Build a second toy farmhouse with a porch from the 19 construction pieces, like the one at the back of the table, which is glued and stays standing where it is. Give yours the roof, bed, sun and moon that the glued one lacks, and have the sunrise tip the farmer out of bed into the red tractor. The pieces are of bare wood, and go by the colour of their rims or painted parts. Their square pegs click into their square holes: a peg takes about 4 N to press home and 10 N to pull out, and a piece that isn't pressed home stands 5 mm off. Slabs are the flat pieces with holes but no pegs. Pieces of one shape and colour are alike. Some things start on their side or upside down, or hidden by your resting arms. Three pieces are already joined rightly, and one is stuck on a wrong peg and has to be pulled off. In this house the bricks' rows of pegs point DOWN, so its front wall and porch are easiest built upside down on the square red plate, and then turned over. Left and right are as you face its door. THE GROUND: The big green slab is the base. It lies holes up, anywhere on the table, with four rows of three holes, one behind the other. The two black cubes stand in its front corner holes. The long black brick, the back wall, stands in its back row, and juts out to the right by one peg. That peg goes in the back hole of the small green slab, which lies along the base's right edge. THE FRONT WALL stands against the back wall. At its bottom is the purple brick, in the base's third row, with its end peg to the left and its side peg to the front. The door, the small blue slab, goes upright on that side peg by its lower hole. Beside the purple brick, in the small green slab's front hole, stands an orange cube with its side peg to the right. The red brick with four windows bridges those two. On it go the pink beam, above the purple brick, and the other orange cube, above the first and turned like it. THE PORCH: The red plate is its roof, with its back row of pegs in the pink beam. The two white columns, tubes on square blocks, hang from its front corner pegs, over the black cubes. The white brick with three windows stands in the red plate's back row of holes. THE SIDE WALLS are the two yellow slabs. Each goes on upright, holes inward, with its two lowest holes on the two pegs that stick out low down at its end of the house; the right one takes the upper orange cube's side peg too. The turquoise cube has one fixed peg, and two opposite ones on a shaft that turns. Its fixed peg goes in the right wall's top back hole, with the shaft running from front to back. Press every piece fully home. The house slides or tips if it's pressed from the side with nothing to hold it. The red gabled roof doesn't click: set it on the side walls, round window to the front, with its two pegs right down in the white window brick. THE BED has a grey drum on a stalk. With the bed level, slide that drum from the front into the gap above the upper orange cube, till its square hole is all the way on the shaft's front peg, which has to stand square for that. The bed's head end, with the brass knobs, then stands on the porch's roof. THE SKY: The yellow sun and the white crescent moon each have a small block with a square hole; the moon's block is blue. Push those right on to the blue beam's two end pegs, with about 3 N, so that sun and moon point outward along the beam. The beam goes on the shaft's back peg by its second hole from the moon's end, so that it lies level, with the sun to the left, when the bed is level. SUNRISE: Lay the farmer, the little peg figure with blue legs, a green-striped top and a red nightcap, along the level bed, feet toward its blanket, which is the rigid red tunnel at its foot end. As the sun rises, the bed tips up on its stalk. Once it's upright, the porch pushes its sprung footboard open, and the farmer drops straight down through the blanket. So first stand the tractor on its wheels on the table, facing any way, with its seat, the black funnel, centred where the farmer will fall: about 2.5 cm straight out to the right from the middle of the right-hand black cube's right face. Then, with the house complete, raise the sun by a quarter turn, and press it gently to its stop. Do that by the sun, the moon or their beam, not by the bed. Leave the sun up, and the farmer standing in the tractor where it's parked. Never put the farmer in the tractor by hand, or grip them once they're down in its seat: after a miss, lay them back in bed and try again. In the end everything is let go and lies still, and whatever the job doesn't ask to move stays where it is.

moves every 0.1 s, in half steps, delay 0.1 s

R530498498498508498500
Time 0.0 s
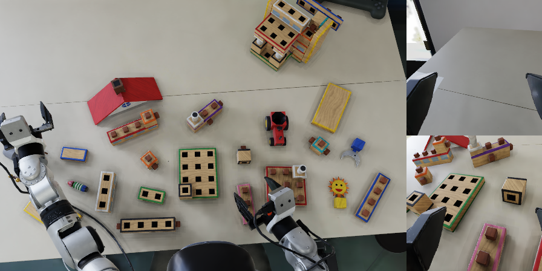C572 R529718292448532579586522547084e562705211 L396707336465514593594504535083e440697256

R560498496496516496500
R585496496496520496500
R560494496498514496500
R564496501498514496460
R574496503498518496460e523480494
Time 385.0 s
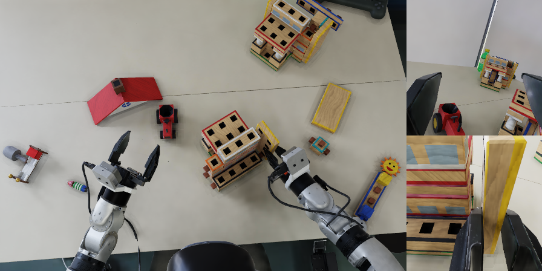C572 R540718315447530580583498555015e585686242 L470693312542474587583474452075e437703228

hold
hold
hold
R498498500502502502490
R496498500
R496498498
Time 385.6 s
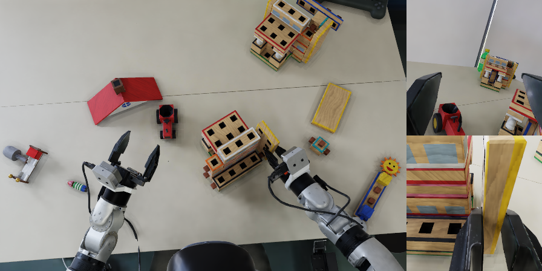C572 R540718315447529580583499555016e585686242 L470693312542474587583474452075e437703228

R494500498
R494500496
R494502496
R494504494
R496510494
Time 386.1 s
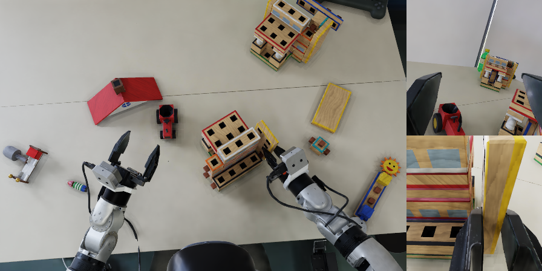C572 R539717315448528580584499555016e585687242 L470693312542474587583474452075e437703228

R497506492
R501504488
R499500492
R496494498
R492498503
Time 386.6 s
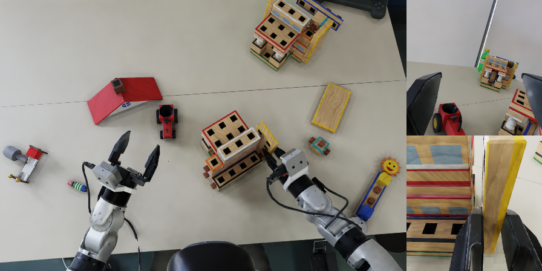C572 R540718314448529581584499554016e585686242 L470693312542474587583474452075e437703228

R492500505
R492500499
R495502492
R495500492
R493500491
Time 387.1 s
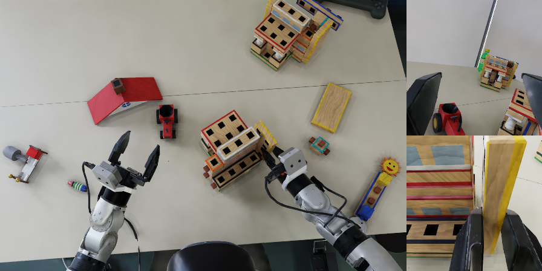C572 R539718315448529581584499554016e584687242 L470693312542474587583474452075e437703228

R492500493
R493500491500496500490
R492500493
R494500494
R494500496
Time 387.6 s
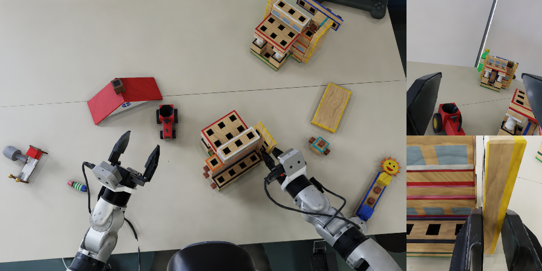C572 R538718314448529581584499554016e584687242 L470693312542474587583474452075e437703228

R494500496
R494500496
R496500496
R496500496
R498500498
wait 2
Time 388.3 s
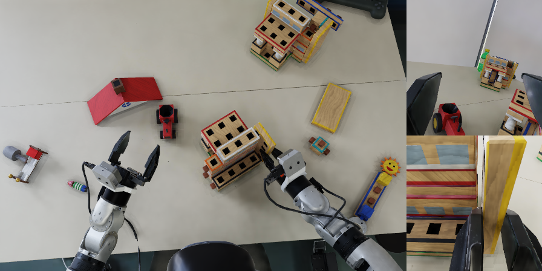C572 R538718314448529580583499555016e584687242 L470693312542474587583474452075e437703228

hold
R500498502502502502490
R500498502502502502514
R500498502502502502514
R504502502500502500511
R506506502
R506506502
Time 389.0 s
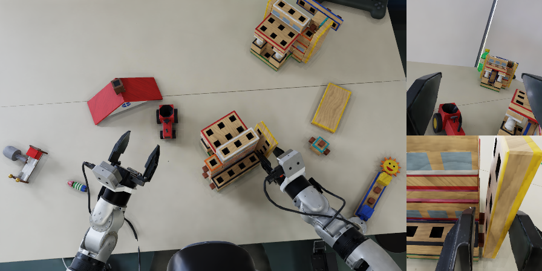C572 R537717314447527580583500556028e584687242 L470693312542474587583474452075e437703228

R504504502
R504502500
R502502500
hold
hold
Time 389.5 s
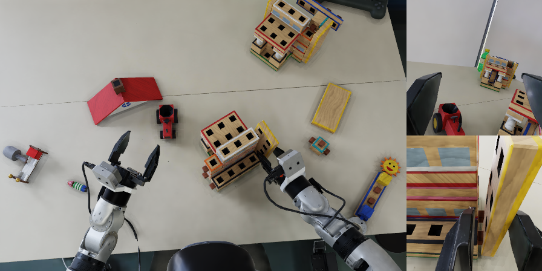C572 R538717314447528580583500555028e584687241 L470693312542474587583474452075e437703228

hold
hold
R509494487
R516492477
R516486473
R507482486
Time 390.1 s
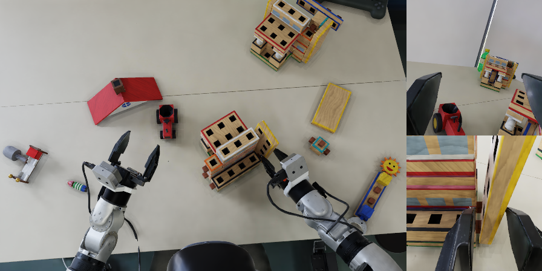C572 R540718310448529580584499554028e585685239 L470693312542474587583474452075e437703228

R505486488
R507488488
R509490487
R507490488
R507490488
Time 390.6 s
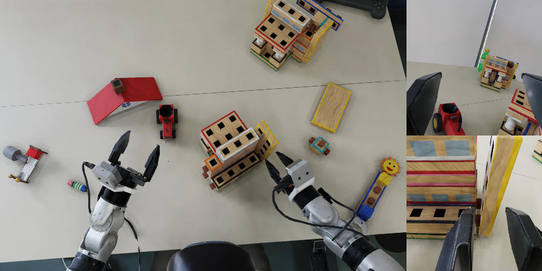C572 R542716308448528581584499554028e587681237 L470693312542474587583474452075e437703228

R507490486
R505492490
R502494496
R500496500
hold
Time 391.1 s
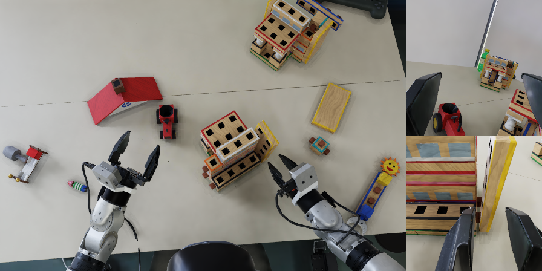C572 R543715306448527581584499555028e587679236 L470693312542474587583474452075e437703228

hold
hold
hold
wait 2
R520500497501492486500
R542498495500482472500
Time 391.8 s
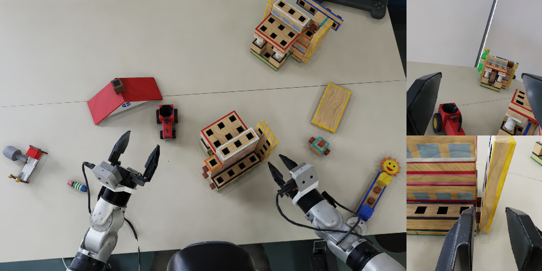C572 R543715306447528580583498555028e587678236 L470693312542474587583474452075e437703228

R558498498503478464540
R560494502505478464540
R558494506505478464540
R558496508505476462521
R556498508503476462509
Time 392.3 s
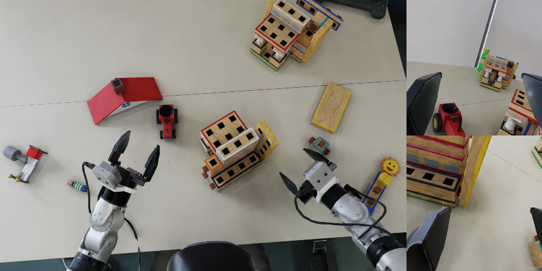C572 R555714305443543570567476570082e588667238 L470693312542474587583474452075e437703228

R557500510503478462500
R557496514505478460500
R555498516505478460500
R555502516503478458500
R555504516501478458500
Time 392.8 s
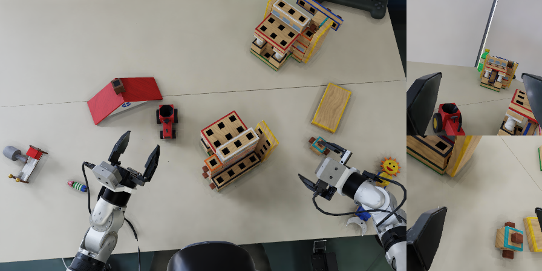C572 R564714307443556560545460580083e587665241 L470693312542474587583474452075e437703228

R557514512497480460500
R555514514499480460500
R553514516499482458500
R549512516499480458500
R547512516499480458500
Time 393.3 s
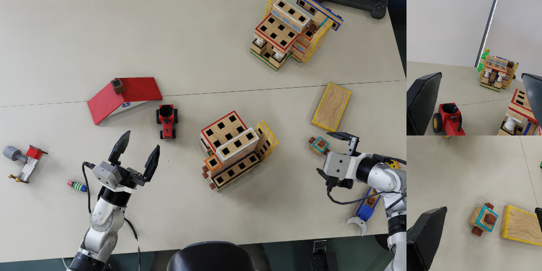C572 R572714311451570551517449585083e587670245 L470693312542474587583474452075e437703228

R545514517499480458500
R541514515497480458500
R539512519499480460500
R535514519499478460500
R535516519499478460500
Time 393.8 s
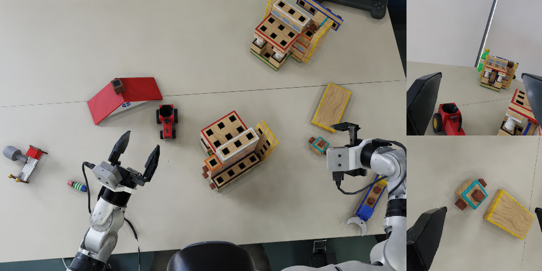C572 R579715316464582545486448584083e585674252 L470693312542474587583474452075e437703228

R529516516497478458500
R527514518499480460500
R523514518499480460500
R518514521501478460500
R514514521499478460500
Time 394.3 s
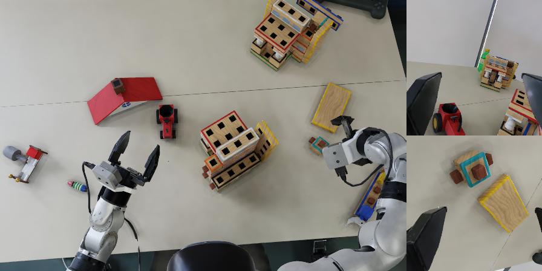C572 R583718321484590540454457577083e581674261 L470693312542474587583474452075e437703228

R508514523501476460500
R507514521501478460500
R502514522501476460500
R494510526503476462500
R492510527503476462500
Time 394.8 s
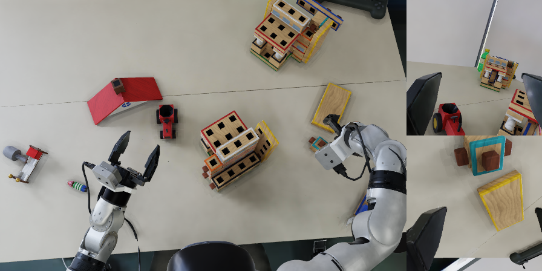C572 R584721324501592538431473567083e579674264 L470693312542474587583474452075e437703228

R490510525503478462500
R488508525504480466500
R491504519504484472500
R491502517506486478500
R489500517505488480500
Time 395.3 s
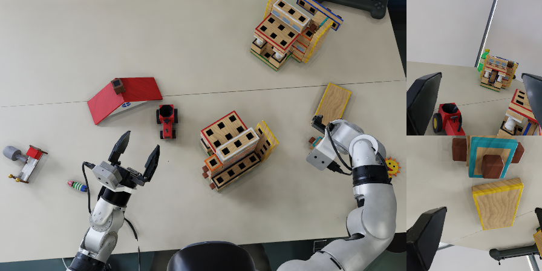C572 R581725327517590540416492554083e577676266 L470693312542474587583474452075e437703228

R489502517505488480500
R489504515503488480500
R493500512503492486500
R497498510503496492500
R499494508
